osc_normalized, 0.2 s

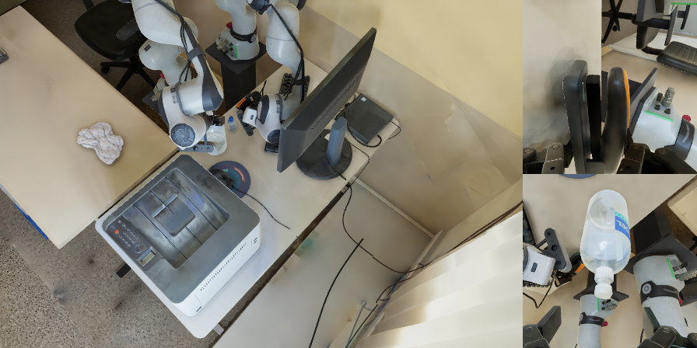R 308 -326 288, -44 54 -72, -77 -64 -1, 88. L 246 -20 38, -78 44 -45, -51 -4 86, 51. Camera 1007 -816 1449, -30 35 -89, 75 67 0

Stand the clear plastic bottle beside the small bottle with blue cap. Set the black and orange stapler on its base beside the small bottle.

[0.000, 0.000, 0.000, 0.000, 0.000, 0.000, -1.00, -0.013, 0.003, 0.023, 0.003, 0.003, -0.001, -0.52]
